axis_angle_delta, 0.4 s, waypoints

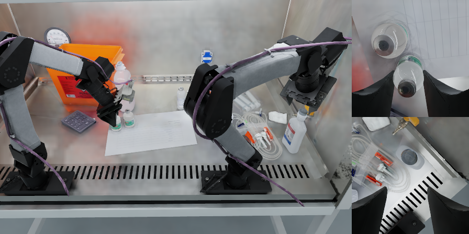R 129 -502 219, 46 -46 -76, -71 -71 0, 58. L 266 110 47, 0 -51 -86, -100 0 0, 40. Camera -472 -128 681, 76 0 -64, 0 -100 -1

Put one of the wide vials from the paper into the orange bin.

right position: 0.0 0.0 0.0; rotation: 0.17 -0.66 0.73 0.1; gripper: 5.8
left position: 1.1 0.7 8.4; rotation: -0.46 -0.89 0.03 11.1; gripper: 0.0
